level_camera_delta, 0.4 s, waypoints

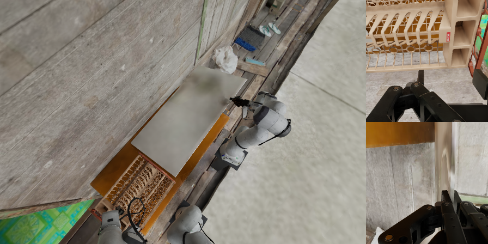R 436 1392 774, -77 36 53, -27 -93 24, 7. L -366 1017 -111, -34 90 28, -64 0 -77, 67. Camera 1576, 0 93 37, 100 0 0

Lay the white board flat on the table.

R520530510511501508493 L490520460502495502501
